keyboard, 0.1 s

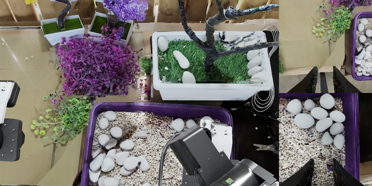R 137 700 191, 9 90 43, 99 -4 -11, 31. L -228 593 215, 12 93 36, 99 -10 -8, 26. Camera 762, 0 89 46, 100 0 0

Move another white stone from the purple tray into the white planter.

R> x1
